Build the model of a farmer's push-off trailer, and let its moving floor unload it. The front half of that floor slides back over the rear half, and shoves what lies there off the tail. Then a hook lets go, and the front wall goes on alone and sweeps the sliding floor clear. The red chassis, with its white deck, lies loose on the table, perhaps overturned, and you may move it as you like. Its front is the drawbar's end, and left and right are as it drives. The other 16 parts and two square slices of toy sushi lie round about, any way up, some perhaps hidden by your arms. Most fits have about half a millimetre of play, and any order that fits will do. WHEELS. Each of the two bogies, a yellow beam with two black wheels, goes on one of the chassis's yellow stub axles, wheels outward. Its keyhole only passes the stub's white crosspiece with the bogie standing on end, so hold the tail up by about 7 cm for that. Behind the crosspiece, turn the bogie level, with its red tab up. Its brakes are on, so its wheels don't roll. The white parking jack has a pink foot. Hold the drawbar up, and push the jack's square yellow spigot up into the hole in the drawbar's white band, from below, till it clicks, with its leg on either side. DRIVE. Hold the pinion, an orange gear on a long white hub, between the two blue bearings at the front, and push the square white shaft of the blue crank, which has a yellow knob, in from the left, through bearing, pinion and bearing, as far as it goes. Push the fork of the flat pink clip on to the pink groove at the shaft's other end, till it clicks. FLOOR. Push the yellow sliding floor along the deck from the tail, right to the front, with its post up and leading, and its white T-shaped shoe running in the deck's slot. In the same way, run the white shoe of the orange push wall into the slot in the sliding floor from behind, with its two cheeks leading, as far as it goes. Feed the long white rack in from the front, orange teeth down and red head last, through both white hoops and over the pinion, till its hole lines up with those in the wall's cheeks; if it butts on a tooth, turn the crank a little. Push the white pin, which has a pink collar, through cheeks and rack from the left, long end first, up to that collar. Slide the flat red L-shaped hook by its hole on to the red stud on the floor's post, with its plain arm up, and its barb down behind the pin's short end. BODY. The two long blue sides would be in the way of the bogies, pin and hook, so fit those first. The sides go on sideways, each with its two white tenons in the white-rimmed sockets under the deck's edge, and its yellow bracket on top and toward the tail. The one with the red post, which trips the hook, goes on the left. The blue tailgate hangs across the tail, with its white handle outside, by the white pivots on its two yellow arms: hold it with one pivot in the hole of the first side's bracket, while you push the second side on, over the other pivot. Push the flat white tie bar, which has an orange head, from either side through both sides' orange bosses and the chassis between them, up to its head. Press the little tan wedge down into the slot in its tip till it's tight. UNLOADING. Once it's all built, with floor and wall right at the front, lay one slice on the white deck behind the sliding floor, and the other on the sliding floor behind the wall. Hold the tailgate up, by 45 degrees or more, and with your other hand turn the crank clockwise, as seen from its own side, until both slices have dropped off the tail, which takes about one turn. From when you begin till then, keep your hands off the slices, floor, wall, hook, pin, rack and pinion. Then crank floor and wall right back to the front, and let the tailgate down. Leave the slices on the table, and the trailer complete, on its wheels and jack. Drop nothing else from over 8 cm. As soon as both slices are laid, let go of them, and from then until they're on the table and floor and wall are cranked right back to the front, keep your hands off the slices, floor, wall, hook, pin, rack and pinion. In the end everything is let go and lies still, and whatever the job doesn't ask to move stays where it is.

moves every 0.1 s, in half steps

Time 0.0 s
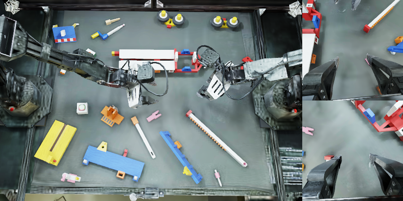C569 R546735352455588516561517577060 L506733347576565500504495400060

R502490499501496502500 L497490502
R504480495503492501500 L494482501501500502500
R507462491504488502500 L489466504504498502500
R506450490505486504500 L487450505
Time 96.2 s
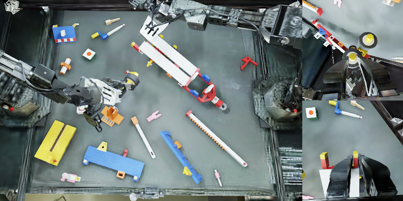C569 R496717401461587530560499580010 L482715347568563538428548550016

L520518525
L520514521
L520514518
L518512519
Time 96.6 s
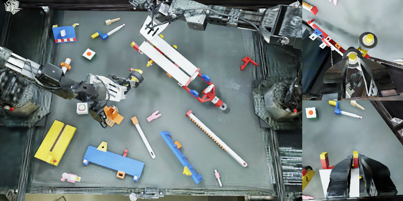C569 R496717401461587530561499580010 L485718351568563538428547550016

L517506518
L513502511
L511500507
L513500506
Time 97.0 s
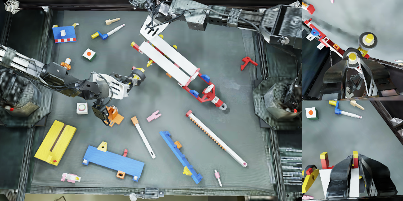C569 R496717401461587530561499580010 L486720354567564537428547551016

L512504509
L512504509
L512504509
L510498506
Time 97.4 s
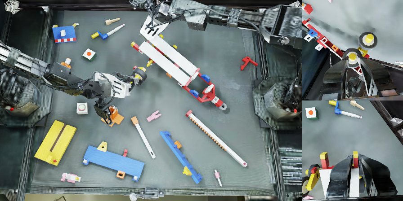C569 R496717401461587530561499580010 L487722355567564537428547551016

L508496502
L507492500
L506492499
L504492500
L504492500
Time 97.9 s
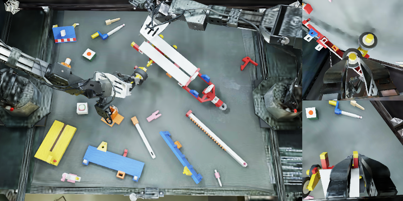C569 R496717401461587530561499580010 L488722355568563537428547551016

L503494501
L502494499
L503494501
hold
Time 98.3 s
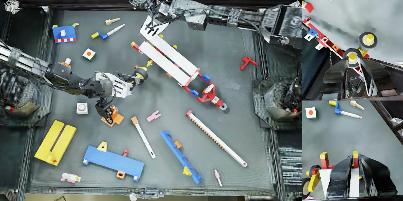C569 R496717401461587530561499580010 L488722355568563537428548550016

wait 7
L504498502502506496490
L509496504502510492490
L508500509501508495490
L503508512
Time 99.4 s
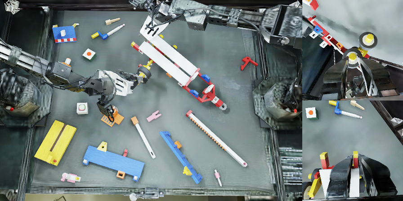C569 R496717401461587530561499580010 L491720356572560535432551553016

L498510508
L498512508
L503510510
L501512506
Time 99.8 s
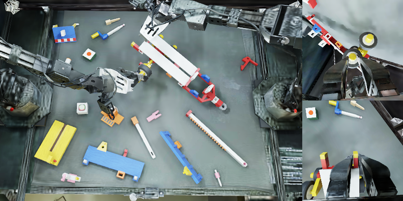C569 R496717401461587530561499580010 L491720358572560535433551553016

L500510504
L500510500
L500510500
L500510500
L500510500
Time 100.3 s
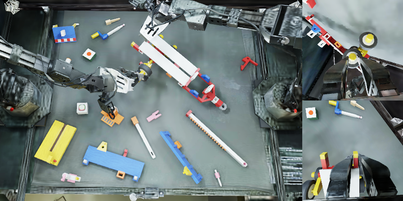C569 R496717401461587530561499580010 L492721358572560535432550554016

L500508500
L500504500
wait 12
L495500496
L492500491
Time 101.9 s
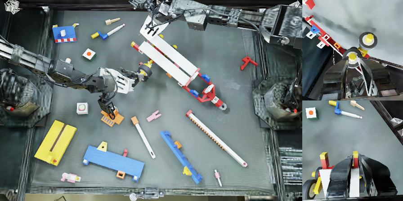C569 R496717401461587530561499580010 L492721358572560535432550553016

L489502486
L484502481499500503490
L486502485
L492502498
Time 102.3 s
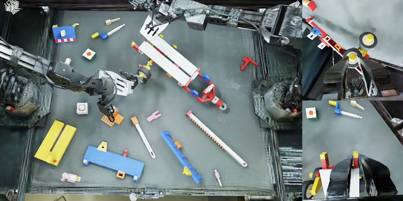C569 R496717401461587530561499580010 L491721356571561535431550552016

L497500507
L502500511
L505500516
L504498514
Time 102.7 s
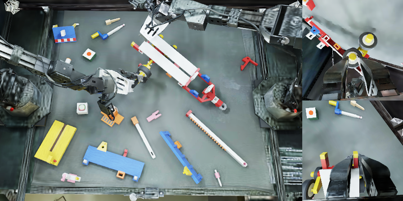C569 R496717401461587530561499580010 L491722357571561535431550552016

L502498508
hold
hold
hold
hold
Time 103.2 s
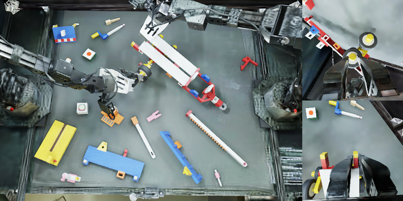C569 R496717401461587530561499580010 L491722358571561535431550552016

hold
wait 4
L503500501
L504500502
L503502505
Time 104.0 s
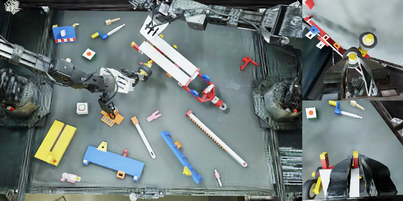C569 R496717401461587530561499580010 L492721359571561535431550553016

L504502507
L505500504
L506502506
L506500506
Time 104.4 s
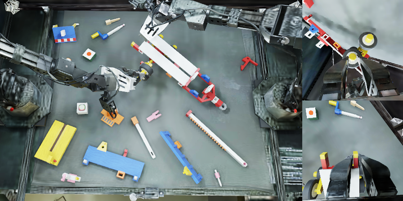C569 R496717401461587530561499580010 L493721360571561535431550553016

L505502509
L507500512
L510500513
L509498511
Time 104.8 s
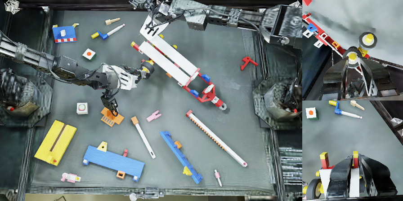C569 R496717401461587530561499580010 L494721361571561535431550553016

L509498511
L510500513
L509500511
L508498509
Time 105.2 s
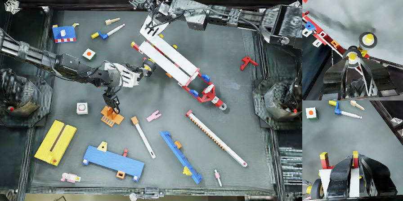C569 R496717401461587530561499580010 L495721363571561535431550553016

L506500506
L506498506
L507498503
L506498506
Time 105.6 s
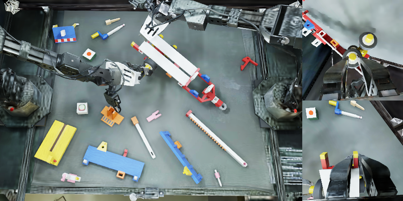C569 R496717401461587530561499580010 L496721365571561535431550553016

L506498506
L504498502
hold
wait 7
L505502497510500513490
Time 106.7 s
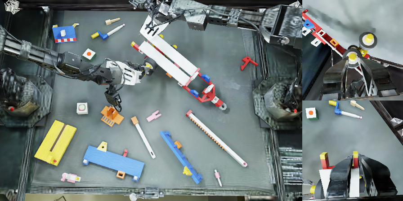C569 R496717401461587530561499579010 L496722365570562535431548554016

L507504496519500524490
L509506492523498531490
R497498495 L508504490522496533490
R497498495 L508504490523496535490
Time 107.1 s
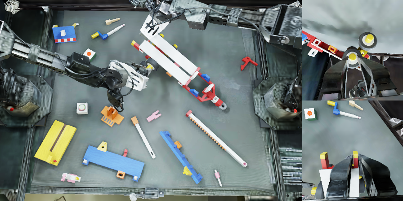C569 R496717402461587531561499579010 L498723365557569545423525559016

R499500494 L507508491525496534490
R497502495 L505508492525498534490
R498498497 L505508492525498534490
R498498497 L503508493527498533490
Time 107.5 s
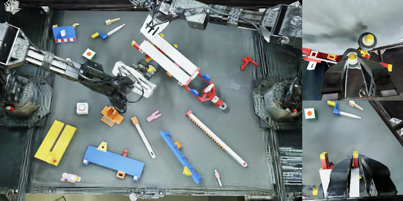C569 R496717402461587531561499579010 L499724364541572556420498560016

L503508493528498535490
R500500496 L501510495528498535490
L501510495528500535490
L500510496529500536490
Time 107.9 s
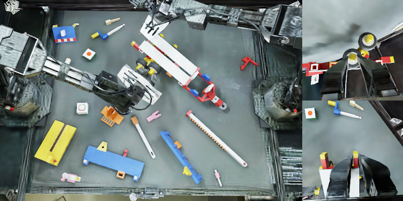C569 R496717401461587531561499579010 L500727363525569568423471557016

L498510497529500536490
L499510498529498536490
L498510497529500536490
L497508499529500536490
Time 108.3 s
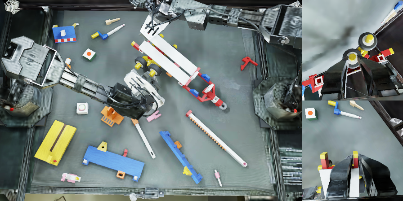C569 R496717401461587531561499579010 L500729363510560579433446550016

L496508500529500536490
L496508500529500536490
L496508500529500536490
L496502500521500523490
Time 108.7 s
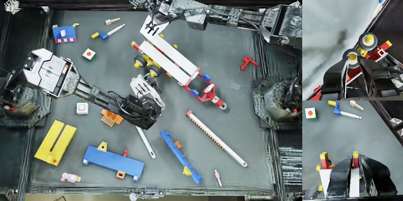C569 R496717401461587531561499580010 L500731363499548588446426540016

L496498500511500510490
L497496499
L498492501
L497494499
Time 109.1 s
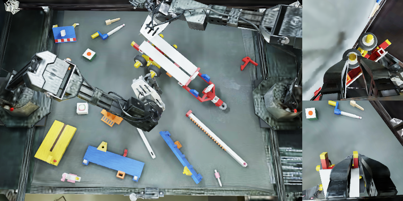C569 R496717401461587531561499580010 L500731363497546589447424538016

L497496499
L496496500
L497494499
L497496502
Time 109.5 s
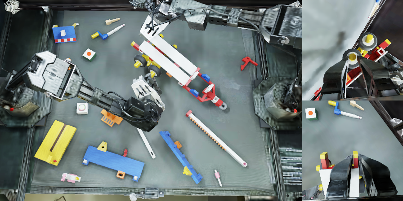C569 R496717401461587531561499580010 L500731363497546589448424538016

L497496502
L498496501
L499496498
L498496501
L498496501
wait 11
L499500503500500500514
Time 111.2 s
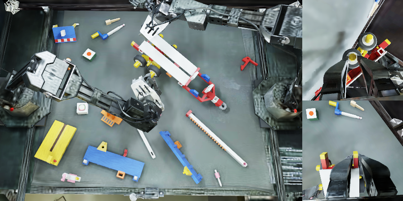C569 R496717401461587530560499580010 L499731363498545589449423538017

L501500502500500500510
L500500500500500500508
hold
L503504498
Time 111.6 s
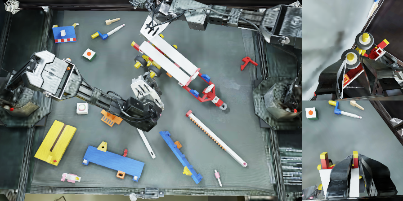C569 R496717401461587530561499580010 L499730363498545589448423538026

L502502499
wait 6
L502504499
hold
L501494486
L500490477
L502488468
L502492473
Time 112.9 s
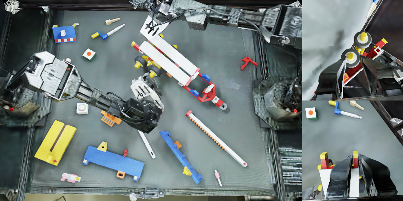C569 R496717401461587530561499580010 L499729361497545589449423537026

L502492476
L503492477
L502492476
L502492476
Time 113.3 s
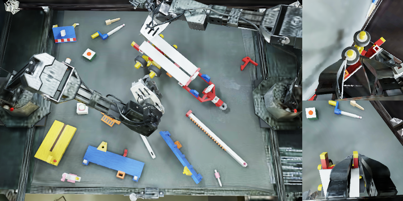C569 R496717401461587530561499580010 L499728359497545589449423537026

L503492475
L503492477
L503496482
L501498486
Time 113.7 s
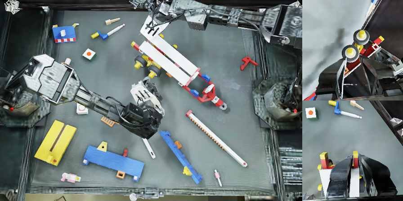C569 R496717401461587530561499580010 L499727357497545589449423537026

L501500490
L503498489
L503498489
L502500492
L502500492
L500502496
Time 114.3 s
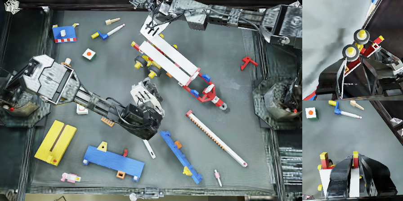C569 R496717401461587530561499580010 L499726356497545589448423538026

hold
hold
R493518504497500495491
R491538508494500490491
